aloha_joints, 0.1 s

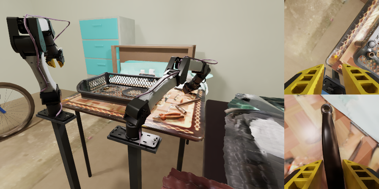R joints -22 160 148 -58 -34 -71, 583 -366 17, 47 42 -78, 78 -60 15, 33. L joints 42 67 73 -75 3 7, 183 385 220, 30 20 -93, 57 -82 1, 31. Camera -414 -449 373, 85 37 -37, 40 -92 -1
[0.734, 1.166, 1.282, -1.316, 0.054, 0.116, 0.33, -0.380, 2.786, 2.584, -1.020, -0.599, -1.242, 0.35]

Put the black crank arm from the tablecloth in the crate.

[0.734, 1.166, 1.282, -1.316, 0.054, 0.116, 0.34, -0.375, 2.783, 2.576, -1.073, -0.612, -1.251, 0.33]
